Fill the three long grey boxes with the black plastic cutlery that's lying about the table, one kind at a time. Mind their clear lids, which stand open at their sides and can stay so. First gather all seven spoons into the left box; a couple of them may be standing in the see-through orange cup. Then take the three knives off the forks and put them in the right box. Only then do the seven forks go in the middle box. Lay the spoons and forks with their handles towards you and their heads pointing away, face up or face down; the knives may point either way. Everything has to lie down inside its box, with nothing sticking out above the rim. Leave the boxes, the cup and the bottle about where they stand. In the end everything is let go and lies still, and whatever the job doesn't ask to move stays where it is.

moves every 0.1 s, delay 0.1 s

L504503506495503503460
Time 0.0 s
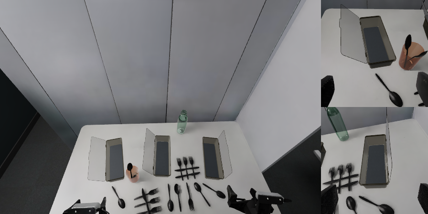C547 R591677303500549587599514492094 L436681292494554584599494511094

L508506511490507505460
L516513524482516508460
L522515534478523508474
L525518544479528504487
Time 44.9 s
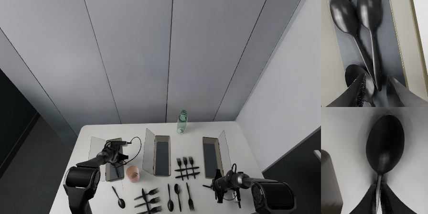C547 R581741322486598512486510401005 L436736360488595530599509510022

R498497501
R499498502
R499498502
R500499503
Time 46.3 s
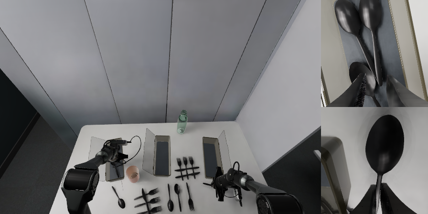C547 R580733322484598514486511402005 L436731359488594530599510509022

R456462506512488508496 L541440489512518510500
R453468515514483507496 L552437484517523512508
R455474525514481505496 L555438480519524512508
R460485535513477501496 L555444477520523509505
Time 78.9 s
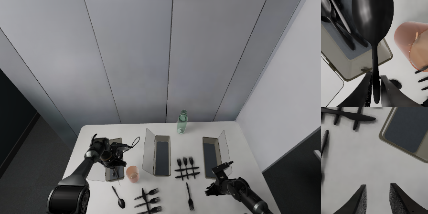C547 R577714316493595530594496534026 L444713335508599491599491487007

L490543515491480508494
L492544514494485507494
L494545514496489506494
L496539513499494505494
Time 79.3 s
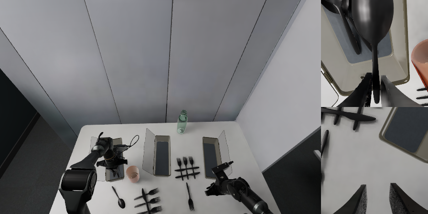C547 R577714316493595530594496534026 L442726337505598478600497509007

L497533512501497503494
L499520510502499502494
L499511508
L499506506502500501516
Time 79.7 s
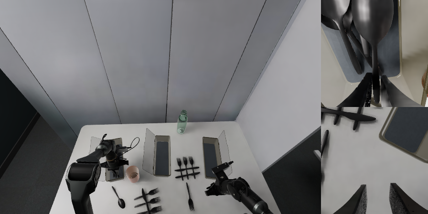C547 R577714316493595530594496534026 L441735338504597477599499514007

L498504506502500501516
L498504505502500501512
L499503504
L499502503
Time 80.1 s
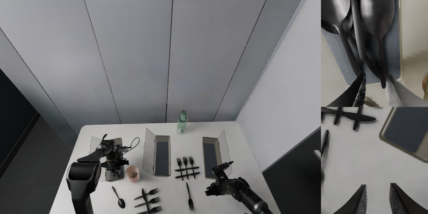C547 R577714316493595530594496534026 L441736339503598478599500514021

L499501502
hold
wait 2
L500491500
L500483499
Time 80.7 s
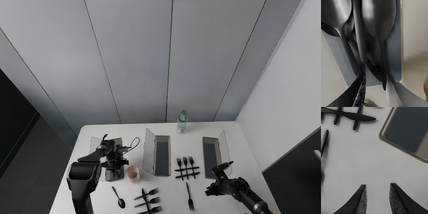C547 R577714316493595530594496534026 L441736340503598479599500514021

L500473495501506500500
L499466491501511499500
L499471486502525498500
L500479481503537498500
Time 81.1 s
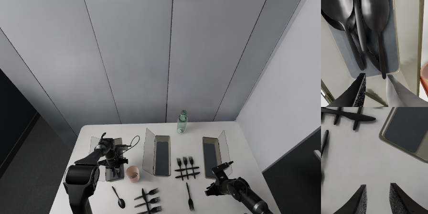C547 R577714316493595530594496534026 L440729340502598482600499507021

L500488475503552498507
L500494473504561497507
L499496474504567497500
L499497475505569498500
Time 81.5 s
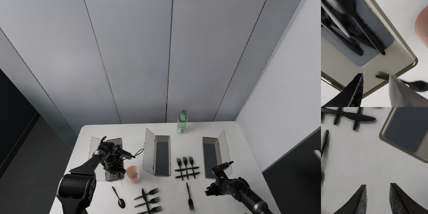C547 R577714316493595530594496534026 L441725333496599486589497454027

L499497475505570499500
L499497474504570500500
L499500476504570502500
L499502477503569503500
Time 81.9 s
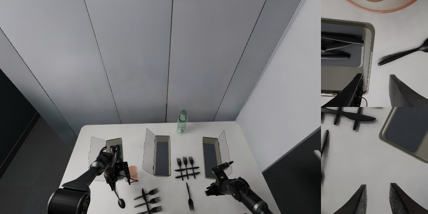C547 R577714316493595530594496534026 L441724325491600497531500405028

L499507481502568505500
L498510483501568506500
L498513487501558506500
L498515490500548505500
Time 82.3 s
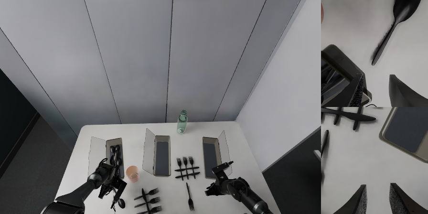C547 R577714316493595530594496534026 L441726319488599507458501409028

L498520494500531503500
L498524496500519502500
L498519496500509501500
L498511496499504501500
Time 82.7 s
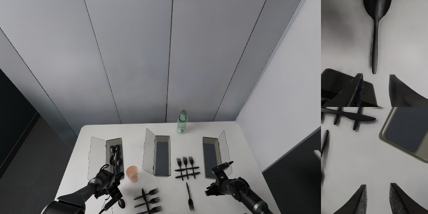C547 R577714316493595530594496534026 L441732318489599512430501429028

L499505496
L499503495
L499503494
L498502494
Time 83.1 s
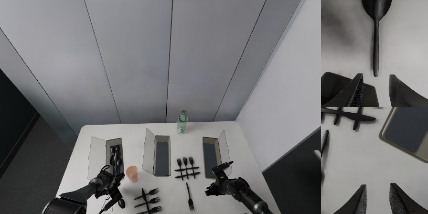C547 R577714316493595530594496534026 L441733319489598513428501431028

L498502495
L499502496
L499501497
L499501498
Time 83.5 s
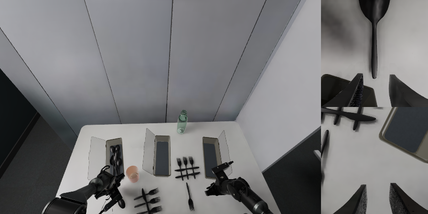C547 R577714316493595530594496534026 L441734318489599513428500431028

hold
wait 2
L501509500
L503519501500502500500
L503522502
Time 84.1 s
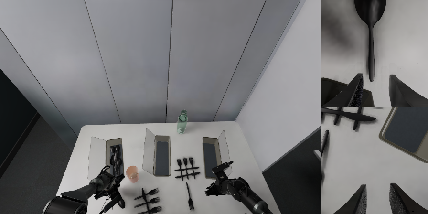C547 R577714316493595530594496534026 L440736317488599510428498431028

L503520504
L502513504
L502508504
L502503504
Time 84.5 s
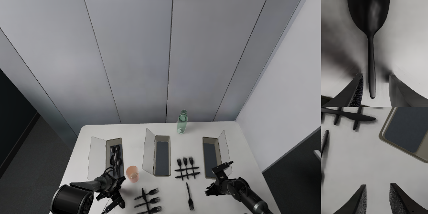C547 R577714316493595530594496534026 L441742317488599511427499432028

L502501502
L502500502
L502500501
L501501501501499500472
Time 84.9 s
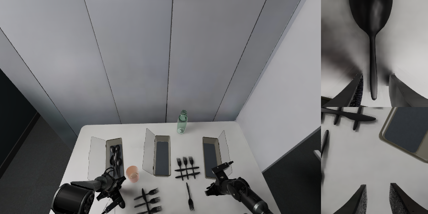C547 R577714316493595530594496534026 L441742317488599511427499432028

L501501501500500500472
L502501501500500499485
L500500500500500500494
L500500500500500500494
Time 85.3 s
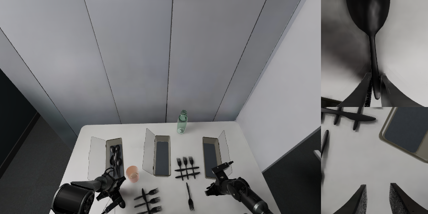C547 R577714316493595530594496534026 L440742317487599511426498432007

L499500499500499500494
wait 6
L500493500
L500486501
L503472505
L505461509501500500494
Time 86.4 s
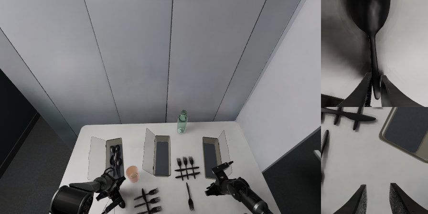C547 R577714316493595530594496534026 L440740317488599511427498432007

L507459511
L507462510501499499494
L505476506
L504486504
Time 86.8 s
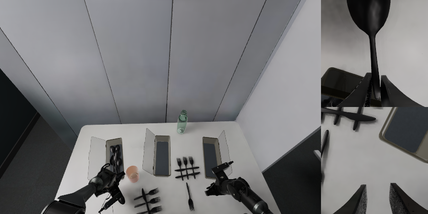C547 R577714316493595530594496534026 L441729319487598512428499431007

L503493503
L503494503
L503494504
L503494504
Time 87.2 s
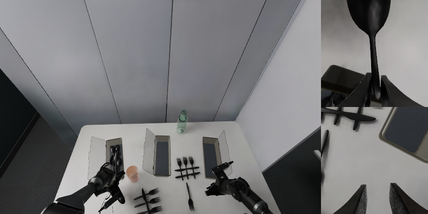C547 R577714316493595530594496534026 L442728319487599511428499430007

L502495504
L501497502
hold
hold
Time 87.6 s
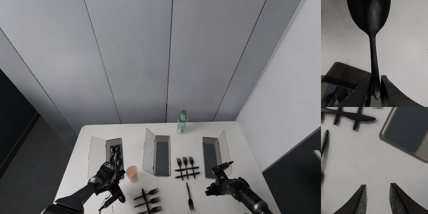C547 R577714316493595530594496534026 L442727320488599512428500431007

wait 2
R496501503498493498505 L496499499500491500494
R493503506496487497505 L492499498499483500494
R485505514494474496500 L483498494497464500494
R479509520492464496500 L476497491496451501494
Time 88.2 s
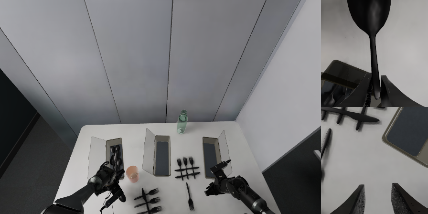C547 R576714317492596528590495543030 L441726320487599510435500424007

R474512527492455498500 L472496487495439502494
R471514531494450500500 L473496485494434502494
R470517533496448503500 L478496487495431503494
R470517534499448505500 L483495490496430503494
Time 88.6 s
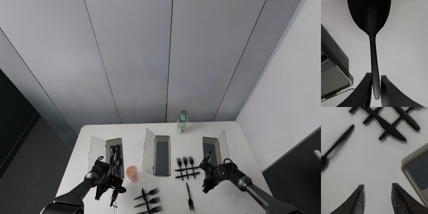C547 R567719325485598511560500580030 L433724317483599497493495400007

R471518533501449508500 L493495500498431503494
R472518532503450510500 L500495508499432503494
R476518526504458510500 L512497523501432502494
R480519520504466509500 L521498533502431501494
